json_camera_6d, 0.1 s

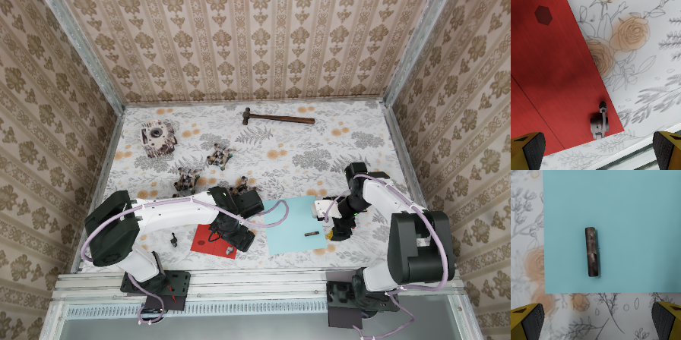R 228 170 926, -40 56 73, -11 -82 57, 73. L -69 209 908, 4 51 86, 84 45 -31, 73. Camera 946, -3 -52 -85
{"right": {"position": [0.228, 0.170, 0.926], "rotation": [-0.911, -0.146, -0.386, -0.109, -0.817, 0.566], "gripper": 0.073}, "left": {"position": [-0.069, 0.209, 0.908], "rotation": [0.540, -0.733, 0.414, 0.841, 0.445, -0.308], "gripper": 0.073}}

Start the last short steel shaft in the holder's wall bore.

{"right": {"position": [0.219, 0.179, 0.933], "rotation": [-0.867, -0.103, -0.487, -0.195, -0.831, 0.522], "gripper": 0.074}, "left": {"position": [-0.072, 0.220, 0.902], "rotation": [0.488, -0.748, 0.450, 0.873, 0.408, -0.268], "gripper": 0.074}}
